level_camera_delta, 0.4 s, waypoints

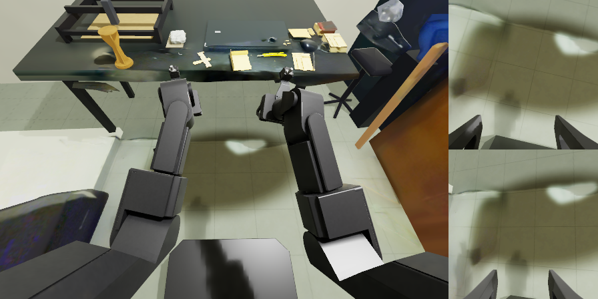R 126 421 386, -28 78 56, 95 30 5, 40. L -129 442 408, -11 88 47, 97 -1 23, 59. Base. Camera 546, 0 86 52, 100 0 0

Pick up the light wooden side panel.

R500500500500500500501 L500500500500500500501 B521499500
